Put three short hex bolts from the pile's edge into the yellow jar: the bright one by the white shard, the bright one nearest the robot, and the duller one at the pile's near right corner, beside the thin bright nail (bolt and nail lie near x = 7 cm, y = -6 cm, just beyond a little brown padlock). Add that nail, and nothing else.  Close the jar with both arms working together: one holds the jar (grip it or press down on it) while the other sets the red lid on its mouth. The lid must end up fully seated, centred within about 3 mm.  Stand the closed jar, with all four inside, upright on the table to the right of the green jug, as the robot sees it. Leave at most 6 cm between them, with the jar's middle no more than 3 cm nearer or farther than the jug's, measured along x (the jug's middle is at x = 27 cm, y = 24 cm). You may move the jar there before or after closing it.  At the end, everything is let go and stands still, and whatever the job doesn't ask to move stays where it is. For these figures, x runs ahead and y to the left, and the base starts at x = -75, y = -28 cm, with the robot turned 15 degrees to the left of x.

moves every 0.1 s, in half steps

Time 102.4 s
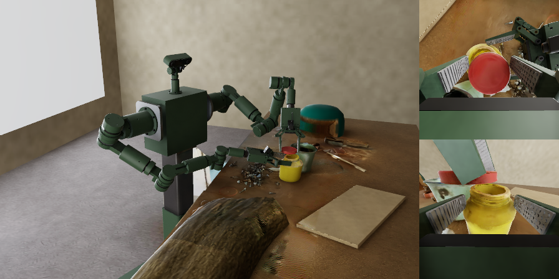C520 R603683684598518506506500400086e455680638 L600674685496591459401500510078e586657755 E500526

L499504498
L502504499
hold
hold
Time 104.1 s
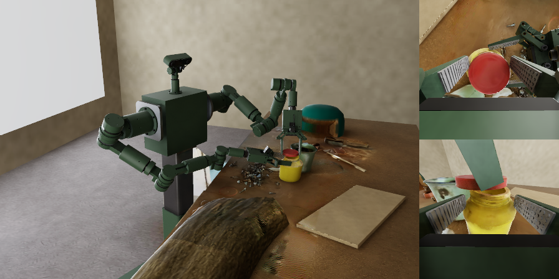C520 R603683684598517506506500400086e455680638 L601676680495591459401500511078e586657754 E500526

L508502482
L505502485
L502502493
L500502497
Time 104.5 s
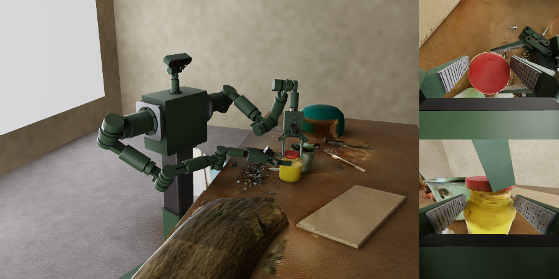C520 R603683684598517506506500400086e455680638 L602677678495591459401500511078e586656754 E500526

L500504497
L500504500
L500504500
L500506500
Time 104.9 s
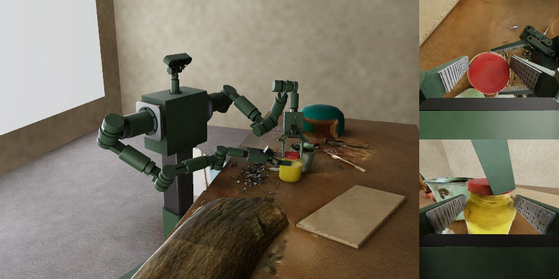C520 R603683684598517506506500400086e455680638 L602678678495591459401500511078e585656754 E500526

L500508500
L500508500
L500506500e492508494
Re495508507 L500506500e491508492
